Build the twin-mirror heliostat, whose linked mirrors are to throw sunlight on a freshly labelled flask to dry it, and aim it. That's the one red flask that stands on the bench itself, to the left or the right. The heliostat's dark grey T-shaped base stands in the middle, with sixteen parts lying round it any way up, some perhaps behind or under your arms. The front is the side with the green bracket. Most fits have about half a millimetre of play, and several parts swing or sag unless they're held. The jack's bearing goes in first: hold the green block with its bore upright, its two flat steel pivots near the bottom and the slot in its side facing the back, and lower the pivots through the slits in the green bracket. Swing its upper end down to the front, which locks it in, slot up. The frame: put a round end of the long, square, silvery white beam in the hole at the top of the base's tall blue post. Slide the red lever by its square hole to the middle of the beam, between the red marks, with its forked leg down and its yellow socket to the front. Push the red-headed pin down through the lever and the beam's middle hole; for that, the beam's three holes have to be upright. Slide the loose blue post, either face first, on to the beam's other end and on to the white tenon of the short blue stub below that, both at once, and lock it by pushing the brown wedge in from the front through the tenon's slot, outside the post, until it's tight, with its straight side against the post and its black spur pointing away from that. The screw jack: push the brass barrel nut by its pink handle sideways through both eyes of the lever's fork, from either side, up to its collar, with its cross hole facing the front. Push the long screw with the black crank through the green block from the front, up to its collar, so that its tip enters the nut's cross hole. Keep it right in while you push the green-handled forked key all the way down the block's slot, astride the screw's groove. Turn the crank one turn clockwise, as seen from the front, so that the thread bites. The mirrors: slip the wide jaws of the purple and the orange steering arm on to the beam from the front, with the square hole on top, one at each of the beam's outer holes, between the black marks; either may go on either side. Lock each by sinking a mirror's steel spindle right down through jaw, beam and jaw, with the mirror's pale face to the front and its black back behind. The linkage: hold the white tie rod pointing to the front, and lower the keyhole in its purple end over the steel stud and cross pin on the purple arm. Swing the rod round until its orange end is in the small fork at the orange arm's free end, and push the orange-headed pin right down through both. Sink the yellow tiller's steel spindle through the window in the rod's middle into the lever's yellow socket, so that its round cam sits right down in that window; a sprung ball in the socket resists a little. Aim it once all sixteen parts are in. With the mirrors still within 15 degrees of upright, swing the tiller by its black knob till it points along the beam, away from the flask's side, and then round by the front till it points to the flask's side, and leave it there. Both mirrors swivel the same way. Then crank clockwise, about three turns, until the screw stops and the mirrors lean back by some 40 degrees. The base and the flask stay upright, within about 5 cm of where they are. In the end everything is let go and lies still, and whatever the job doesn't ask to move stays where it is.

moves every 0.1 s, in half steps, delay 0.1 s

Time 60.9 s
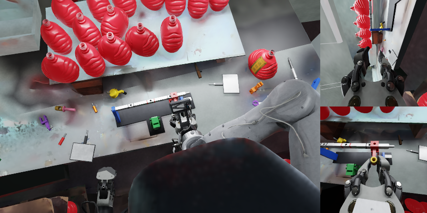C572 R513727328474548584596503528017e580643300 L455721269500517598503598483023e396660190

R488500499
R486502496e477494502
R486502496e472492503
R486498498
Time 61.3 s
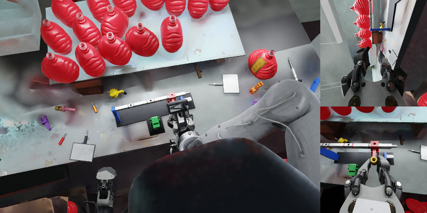C572 R511728327474548584596503528017e577642300 L455721269500517598503598483023e396660190

R486498498
R486500498
R486500496
R486502496e475492500
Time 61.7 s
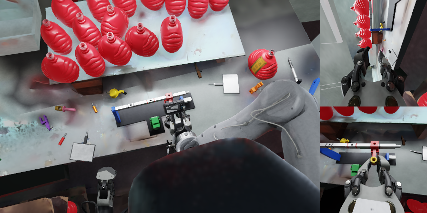C572 R508727327474547584596503528017e574642300 L455721269500517598503598483023e396660190

R485502496499500502490e471490501
R486498498
R484498498
R488500499
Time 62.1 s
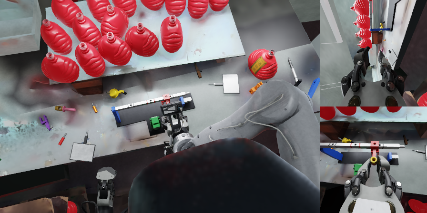C572 R506728326474547584596504528017e570641300 L455721269500517598503598483023e396660190

R486500496
R487502494e476494498
R485502496e473492499
R486498498
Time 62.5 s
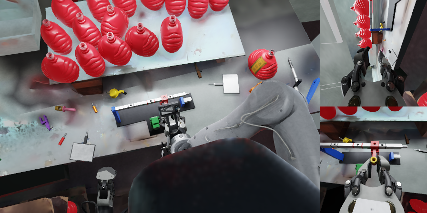C572 R503728325474548584596504528017e567641300 L455721269500517598503598483023e396660190

R486498498
R486500498499500502490
R486500498
R486502496e478494496
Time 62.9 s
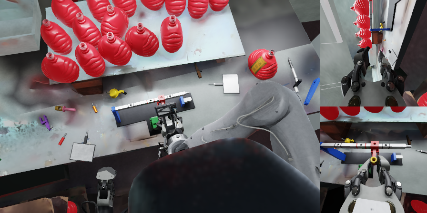C572 R501728325473547584596504528017e565641299 L455721269500517598503598483023e396660190

R485502496e474492497
R484498498
R486500498
R486500496
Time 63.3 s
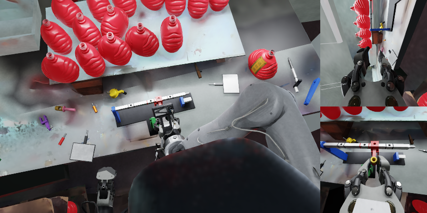C572 R498728324473548584596505528017e561640299 L455721269500517598503598483023e396660190

R486500496
R486502496499500502490
R486502496e478494496
R487502494e476492496
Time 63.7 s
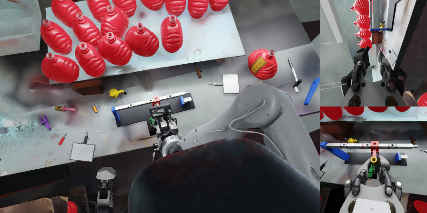C572 R496728323473547584596505528017e559641298 L455721269500517598503598483023e396660190

R485498496
R486500498
R488500499
R486500496
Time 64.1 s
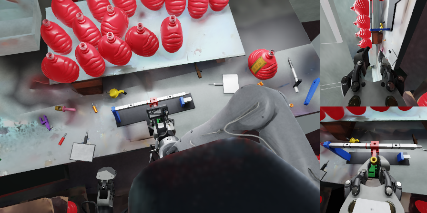C572 R494728323473547584596505528017e556640298 L455721269500517598503598483023e396660190

R485502496
R485502496e479496494
R493502496e485494496
R496498499
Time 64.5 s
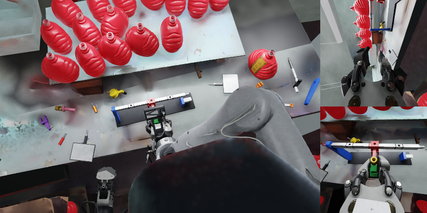C572 R492729322473548584596506527017e554640297 L455721269500517598503598483023e396660190

R496498499
hold
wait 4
R500500500499500502514
R500500500499500502514
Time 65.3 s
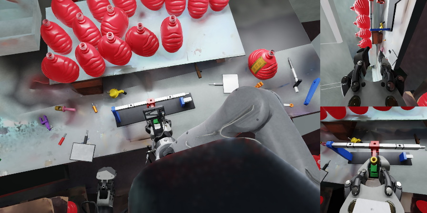C572 R491729322473547584596506528018e553640297 L455721269500517598503598483023e396660190

R502500501500500500512
hold
hold
hold
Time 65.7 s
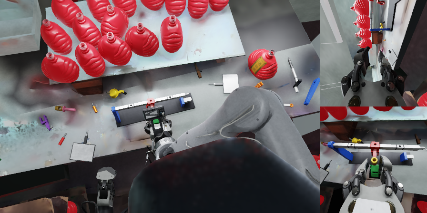C572 R491728322472547584596506528030e553639297 L455721269500517598503598483023e396660190

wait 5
R507492481 L481510509490494491506
R512480462 L460520518478486482506
R531476454498498499500 L452516527478484480500
R546474458498496499500 L454512527480484480500
R537486477e507470504 L471504517489490489500
